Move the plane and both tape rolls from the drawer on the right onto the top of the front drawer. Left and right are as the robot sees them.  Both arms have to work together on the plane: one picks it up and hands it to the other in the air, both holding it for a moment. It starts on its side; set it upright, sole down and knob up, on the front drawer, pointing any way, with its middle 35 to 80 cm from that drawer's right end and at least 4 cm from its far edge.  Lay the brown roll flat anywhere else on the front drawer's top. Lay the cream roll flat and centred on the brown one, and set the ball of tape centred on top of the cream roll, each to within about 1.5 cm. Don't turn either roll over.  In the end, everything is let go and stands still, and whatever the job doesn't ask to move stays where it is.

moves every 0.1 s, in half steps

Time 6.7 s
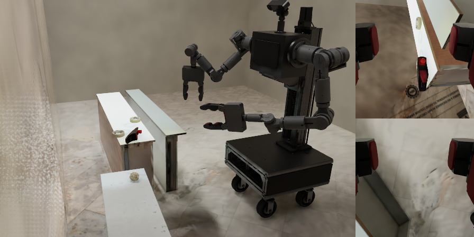C520 R535684882503597525598502480106e574627833 L547672733426520564517598489106e690642627 E500541

B519508505
B519508505
B519508505
B519507506
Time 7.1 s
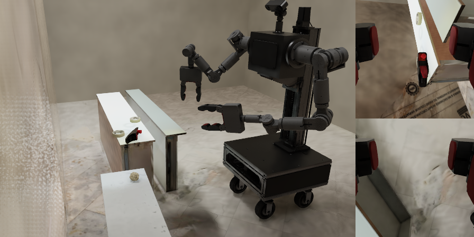C520 R530684877502597525598502481106e569627829 L544672728425520563517598489106e687642624 E500541

B519507506
B519507505
B519508505
B518508505
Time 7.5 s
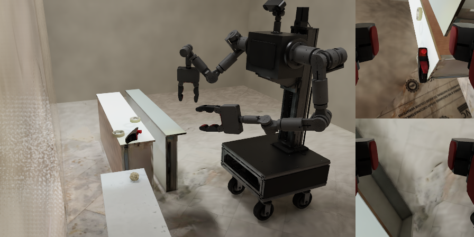C520 R525684872502597525598502482106e565627824 L540672723424520562517598489106e684642621 E500541

B518508505
B519508505
B519507505
B519507505
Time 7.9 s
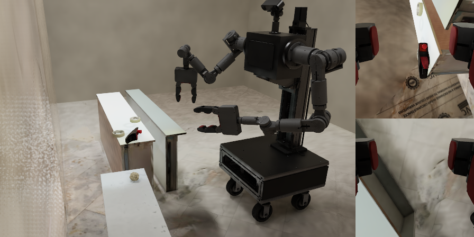C520 R520684868502597525598502483106e560627820 L536672719424520562517598489106e681642618 E500541

B519507505
B519508505
B519508505
B519508505
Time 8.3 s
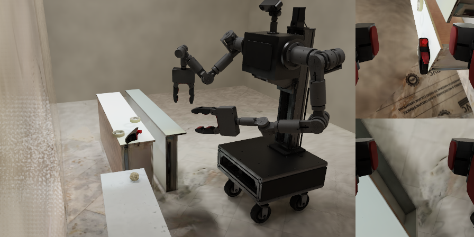C520 R515684864502597525599502483106e556627816 L533672715423520561517598489106e679642615 E500541

B519508505
B519507506
B519507505
B519507505
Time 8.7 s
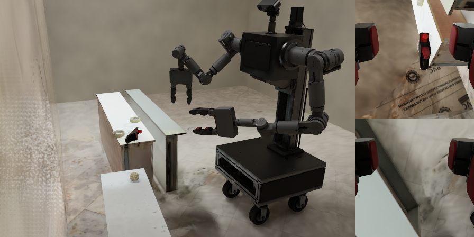C520 R510684858502597525599502484106e551627811 L529672710423520560517598489106e676642611 E500541

B519508505
B519508505
B519508505
B519508506
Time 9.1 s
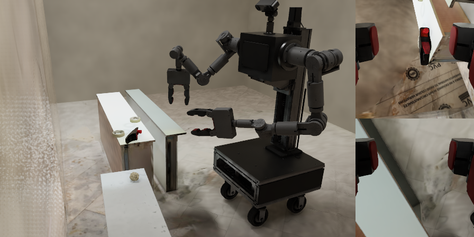C520 R505684853501597525599502485106e547627807 L525672705422520559518598490106e673642608 E500541

B519507505
B519507505
B519507505
B519508505
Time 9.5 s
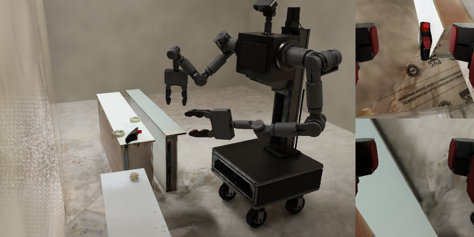C520 R500684849501597525599502486106e542627802 L522672700422520559518598490106e670642605 E500541

B519508505
B519508505
B519508505
B519507506
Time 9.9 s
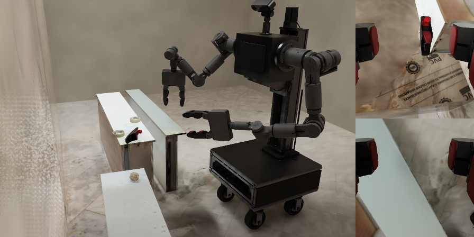C520 R495684844501597525599502487106e538627798 L518672696421520558518598490106e668642601 E500541

B519507506
B519507505
B519507505
B519508505
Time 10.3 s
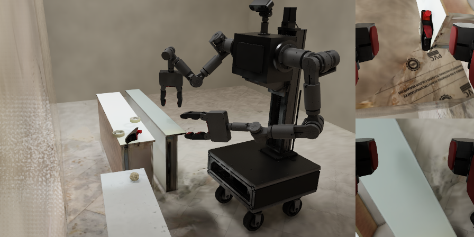C520 R490684839501597525599502488106e533627793 L515672691421520557518598490106e665642598 E500541

B519508505
B519508505
B519508505
B519507505
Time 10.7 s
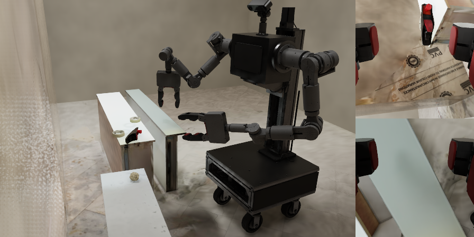C520 R486684834500597525599502489106e529627789 L512672687420520557518598490106e663642595 E500541

B519507505
B519507505
B519507505
B519508505
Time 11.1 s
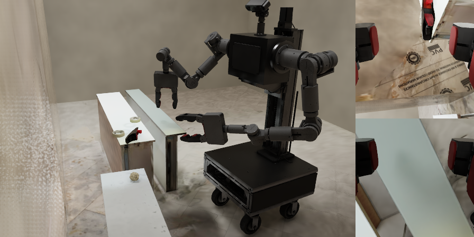C520 R481684829500597525599502490106e525627784 L508672681420520556518598490106e660642591 E500541

B519508505
B519508505
B519508505
B519507506
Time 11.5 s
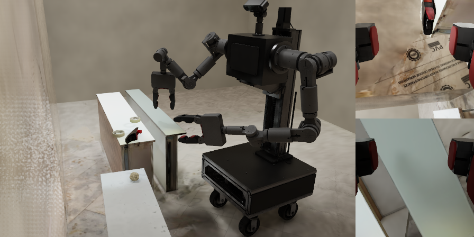C520 R476684824500597525600502491106e520627779 L505672677419520555518598491106e658642588 E500541

B519507505
B519507505
B519507505
B519508505
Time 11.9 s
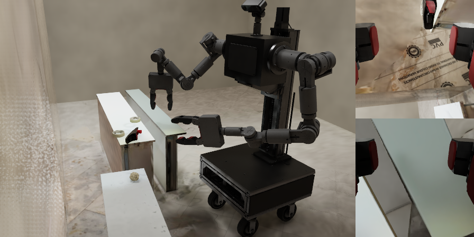C520 R472684819500597525600502492106e516627775 L502672672419520554518598491106e655642584 E500541

B519508505
B519508505
B519507505
B519507505
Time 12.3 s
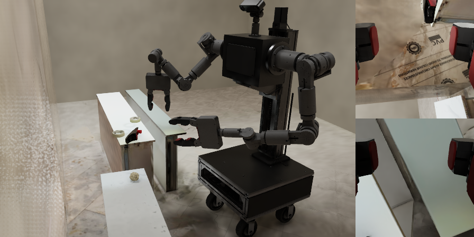C520 R467684813499597525600502493106e512627770 L498672667418520554518598491106e653642581 E500541

B519507505
B519507505
B519508506
B519508506
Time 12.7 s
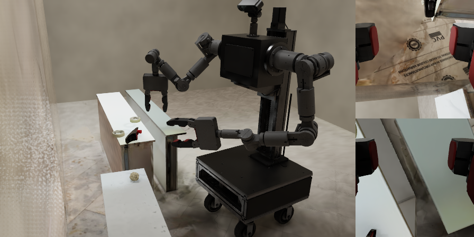C520 R463684809499597525600502493106e508627766 L496672663418520553518598491106e651642578 E500541

B519508505
B519507505
B519507505
B519507505
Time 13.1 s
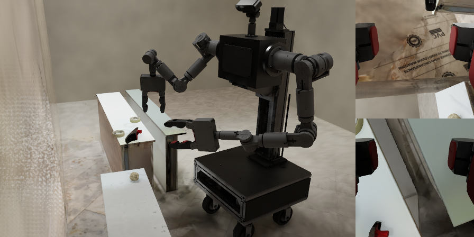C520 R458684803499597525600502494106e504627760 L492672657417520552518598491106e648642574 E500541

B519507505
B519508505
B519508505
B519508505
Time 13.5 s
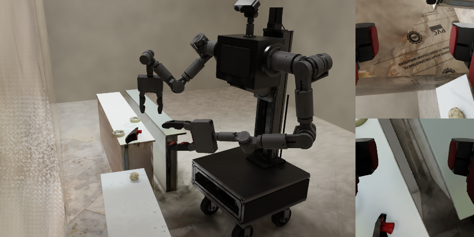C520 R454684798499597525600502495106e500627755 L489672652417520551518598491106e646642570 E500541

B519507505
B519507505
B519507505
B519507505
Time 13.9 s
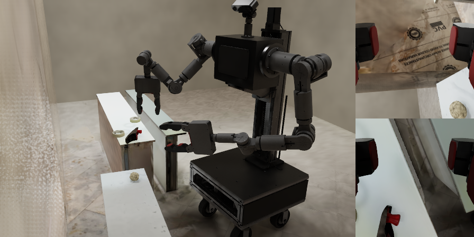C520 R449684792499597525600502496106e496627751 L486672647416520550519598492106e644642567 E500541

B520508505
B520508505
B520508505
B519507505
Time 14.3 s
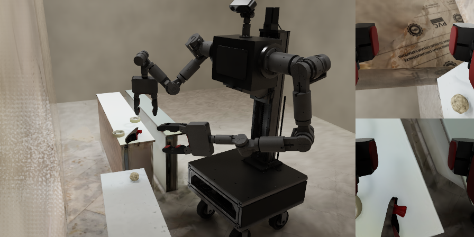C520 R445684787498597525600502497106e492627746 L483672642416520550519598492106e641642563 E500541

B519507505
B519507505
B519507505
B519508506
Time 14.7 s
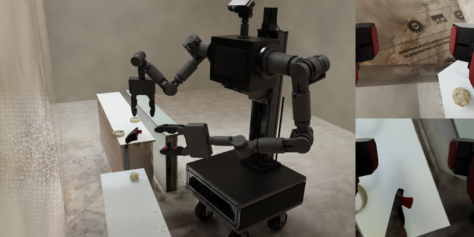C520 R441684782498597525600502498106e488627741 L480672637415520549519598492106e639642560 E500541

B519508505
B519508505
B519507505
B519507505
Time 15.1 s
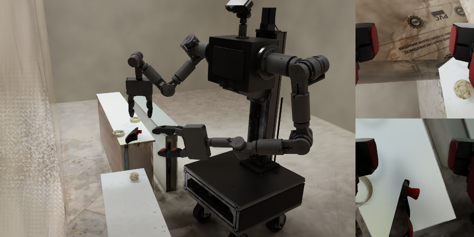C520 R437684777498597525600502499106e485627736 L478672632415520548519598492106e637642556 E500541

B519507505
B519507505
B519507506
B519507505
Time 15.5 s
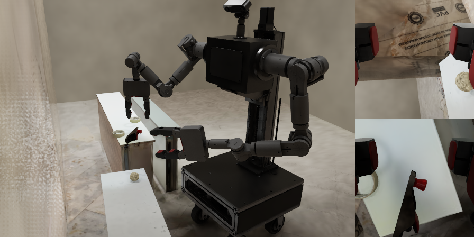C520 R432684771498597525600502500106e480627731 L474672627414520547519598492106e635642553 E500541

B519507505
B519508505
B519508505
B520508505
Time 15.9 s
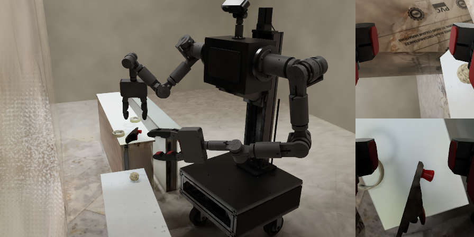C520 R428684765497597525600502501106e477627726 L472672622414520547519598492106e633642549 E500541

B520507505
B520507505
B519507506
B519507505
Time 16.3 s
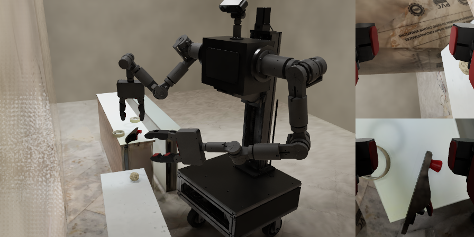C520 R424684759497597525600502502106e473627720 L469672617413520546519598493106e630642545 E500541

B519507505
B514506504
B510504503
B506503502
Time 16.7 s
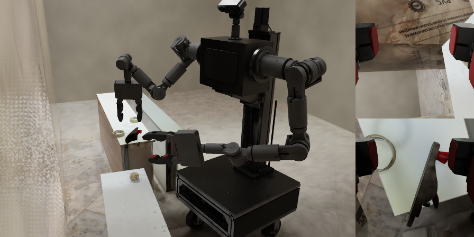C520 R421684755497597525600502503106e470627716 L467672613413520545519598493106e629642542 E500541

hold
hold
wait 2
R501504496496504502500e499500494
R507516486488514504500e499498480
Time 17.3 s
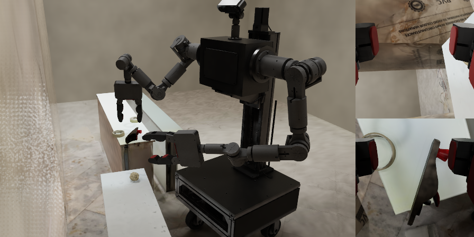C520 R421685754497597524600503501106e470627716 L466672612413520545519598493106e629642542 E500541

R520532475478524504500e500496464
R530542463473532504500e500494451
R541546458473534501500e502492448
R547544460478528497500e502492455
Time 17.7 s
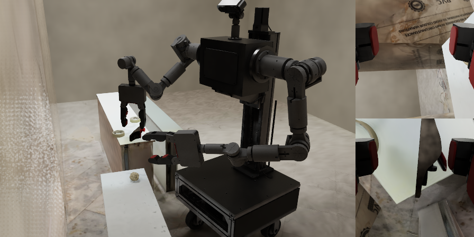C520 R427693747498600506598503479106e470626706 L467672612413520545519598493106e629642542 E500541

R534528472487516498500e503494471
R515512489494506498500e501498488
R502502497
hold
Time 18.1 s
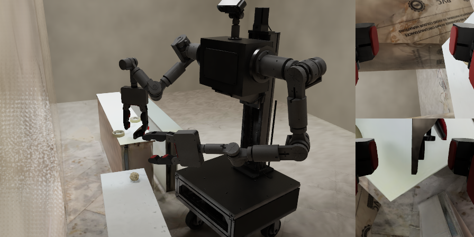C520 R432697743500600500596500472106e470625702 L467672612413520545519598493106e629642542 E500541

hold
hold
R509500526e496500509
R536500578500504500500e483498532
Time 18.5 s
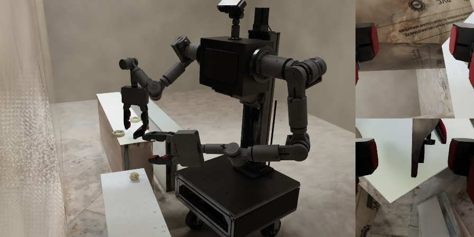C520 R433697747500600500596500472106e469625704 L467672612413520545519598493106e629642542 E500541

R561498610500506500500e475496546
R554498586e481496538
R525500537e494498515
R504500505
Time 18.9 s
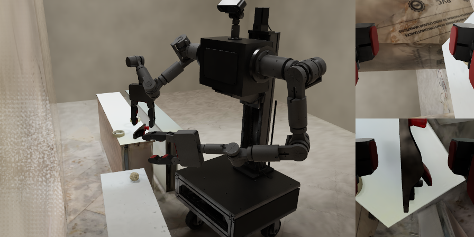C520 R442697762500600500595500469106e466624711 L466672612413520545519598493106e629642542 E500541

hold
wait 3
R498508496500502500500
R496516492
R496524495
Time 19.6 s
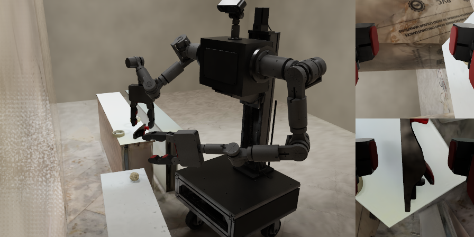C520 R441698761500600500595501468106e466625709 L466672612413520545519598493106e629642542 E500541

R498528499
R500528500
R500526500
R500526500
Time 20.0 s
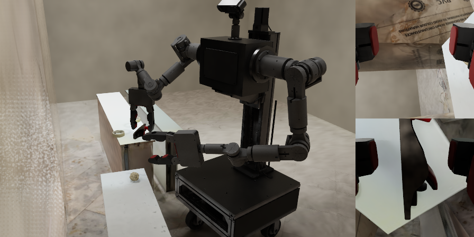C520 R441704761499600500595501468106e469626708 L466672612413520545519598493106e629642542 E500541

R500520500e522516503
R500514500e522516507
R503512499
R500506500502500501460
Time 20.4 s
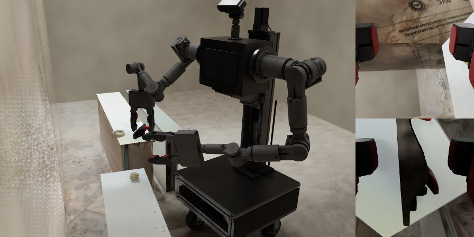C520 R441707761499600500595500468106e472629708 L466672612413520545519598493106e629642542 E500541

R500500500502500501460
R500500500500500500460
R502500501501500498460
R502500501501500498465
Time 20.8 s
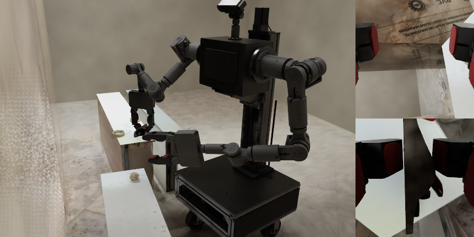C520 R441708760500600500595500469028e473629708 L466672612413520545519598493106e629642542 E500541

R500500500500500500482
R500500500500500500491
R500500500500500500491
R500500500500500500491
R500488500
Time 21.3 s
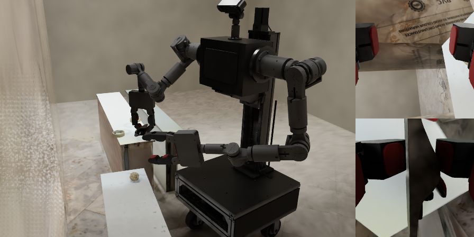C520 R442708760500600500595500469019e473629708 L466672612413520545519598493106e629642542 E500541

R500476500
R500472500
R500472500
R500472500
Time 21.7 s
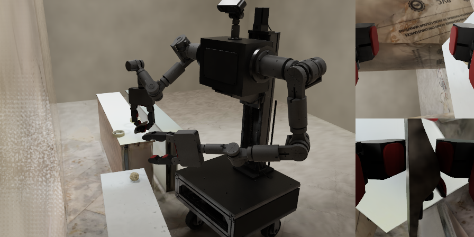C520 R441702760500600500595500469019e470627709 L466672612413520545519598493106e629642542 E500541

R500472500
R500476500
R500488500
hold
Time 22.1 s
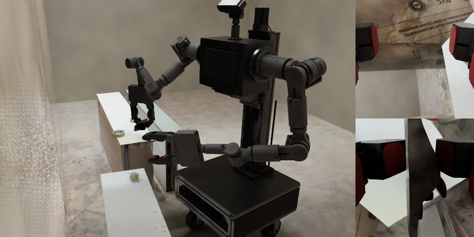C520 R441698760500600500595500469019e468626710 L466672612413520545519598493106e629642542 E500541

hold
hold
R493500495e500500500
R475498483498498503491e498498496
R451494466498494506491e496496492
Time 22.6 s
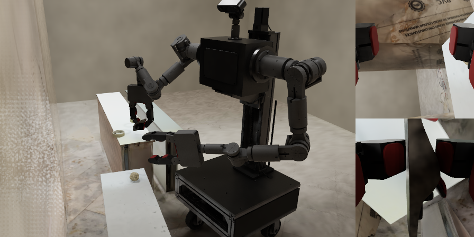C520 R439698759499600500595501469019e468626710 L466672612413520545519598493106e629642542 E500541

R427490447497490508491e496494488
R411486422493486510491e493490485
R402482399490484510491e491488482
R402478374489482509491e490486479
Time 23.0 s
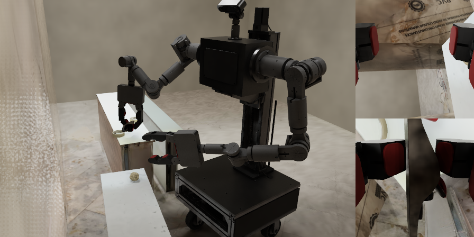C520 R419694740492600495598507479019e466623706 L466672612413520545519598493106e629642542 E500541

R408474355488480507491e491484474
R422472335488480504491e492482473
R442470320486480503491e493480471
R466470309487480498491e493480468
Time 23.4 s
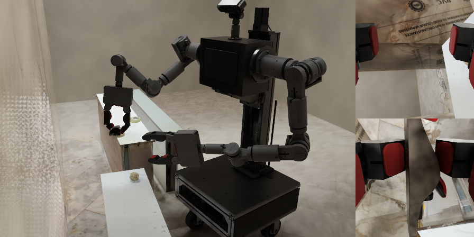C520 R404689710490598485599508491019e465620701 L466672612413520545519598493106e629642542 E500541

R493470306487480494491e493476468
R520472312490482490491e493476468
R543476324493484485491e494474467
R565482341495486482491e494472467
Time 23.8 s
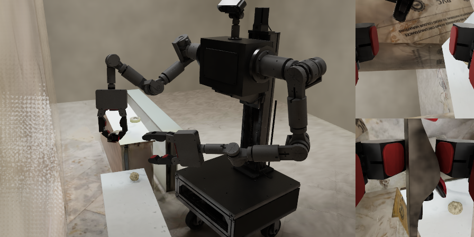C520 R409683666502597477600499504019e463614693 L467672612413520545519598493106e629642542 E500541

R581484361498488482491e497474469
R589488384504490481491e499474470
R592492405506492480491e499474470
R588492425507494483491e501478474
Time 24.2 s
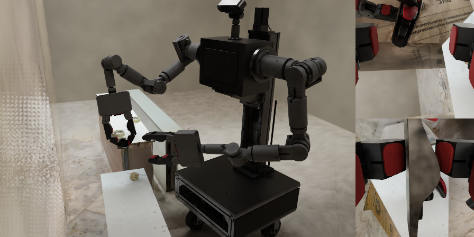C520 R428681642518597481598484510019e463609687 L467672612413520545519598493106e629642542 E500541

R585494444509498484491e501482477
R573494461509500487491e501482481
R558496472508500488491e501486484
R541498482506500492491e501488488
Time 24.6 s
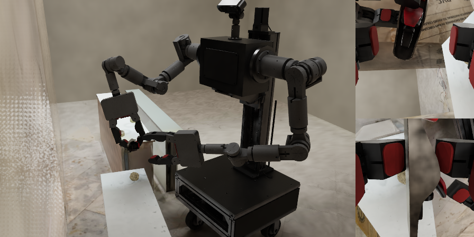C520 R442680635526596487596475509019e463606683 L467672611413520545519598493106e629642542 E500541

R526500491503500495491e502494494
R511500495e499496497
hold
hold
